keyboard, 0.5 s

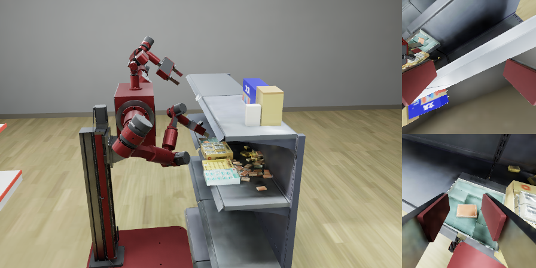R 23 741 2030, 66 61 44, 56 0 -83, 42. L -143 447 2266, 76 64 12, 17 -37 92, 92. Camera 818, 0 34 94, 100 0 0

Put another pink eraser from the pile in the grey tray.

R> a1 r4 s6 i2 l3 x3
